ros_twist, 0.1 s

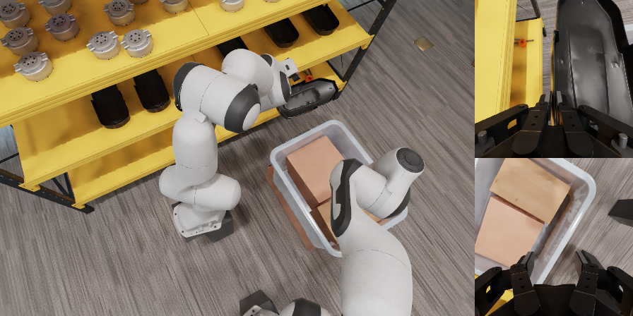R 467 33 232, -2 2 -100, -85 -52 1, 52. L 519 561 145, 50 11 -86, -4 -99 -15, 5. Camera 4 -4 1167, 16 33 -93, 90 -44 0

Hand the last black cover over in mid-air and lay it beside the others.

right_twist: {linear: {x: -0.027, y: -0.056, z: 0.025}, angular: {x: 0.00, y: 0.00, z: 0.00}}
right_gripper: {position: 0.052}
left_twist: {linear: {x: -0.003, y: 0.015, z: 0.011}, angular: {x: 0.05, y: 0.02, z: 0.09}}
left_gripper: {position: 0.000}
